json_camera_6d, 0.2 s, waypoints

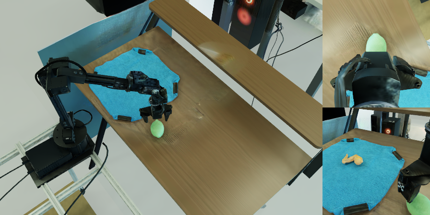R -15 32 1073, 2 57 82, -99 12 -6, 56. Camera 980, 0 -56 -83
{"arm": {"position": [-0.015, 0.032, 1.073], "rotation": [0.131, 0.815, -0.564, -0.991, 0.119, -0.058], "gripper": 0.056}}

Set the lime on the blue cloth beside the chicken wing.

{"arm": {"position": [-0.013, 0.039, 1.073], "rotation": [0.136, 0.818, -0.559, -0.991, 0.120, -0.066], "gripper": 0.056}}
